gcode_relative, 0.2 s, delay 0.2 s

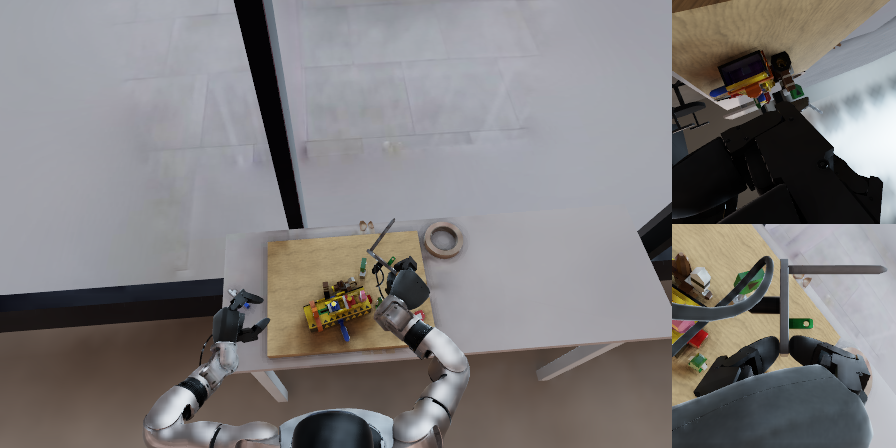R 402 -160 130, 70 20 -69, 63 -62 46, 8, tips -10 70 123, -10 86 122, -47 34 57. L 308 166 153, 37 -89 -26, 89 26 37, 34, tips 26 56 121, 30 99 126, 51 33 44. Camera -41 -21 1173, 49 0 -87, -3 -100 -2

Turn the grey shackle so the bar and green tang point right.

T1 G91 G1 X-9.5 Y24.7 Z9.9 A-2.5 B-7.2 C4.3 S0.0
T2 G91 G1 X0.3 Y-17.4 Z0.4 A-6.5 B1.6 C4.8 S30.7
